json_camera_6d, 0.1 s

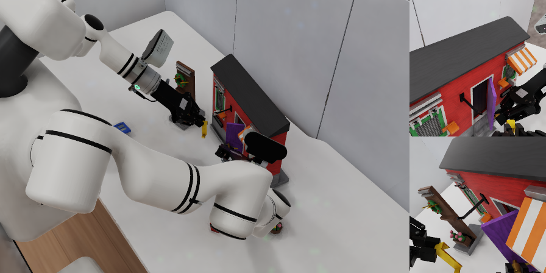R 57 31 1196, -19 -32 93, 87 39 31, 12. L -12 -37 1152, 75 57 35, -24 72 -65, 9. Camera 989, 0 -68 -73
{"right": {"position": [0.057, 0.031, 1.196], "rotation": [0.461, -0.864, -0.205, 0.867, 0.388, 0.314], "gripper": 0.012}, "left": {"position": [-0.012, -0.037, 1.152], "rotation": [0.620, -0.405, -0.672, -0.242, 0.716, -0.655], "gripper": 0.009}}

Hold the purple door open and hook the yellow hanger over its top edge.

{"right": {"position": [0.058, 0.030, 1.196], "rotation": [0.468, -0.860, -0.204, 0.863, 0.396, 0.313], "gripper": 0.005}, "left": {"position": [0.003, -0.038, 1.146], "rotation": [0.612, -0.414, -0.675, -0.236, 0.718, -0.654], "gripper": 0.003}}
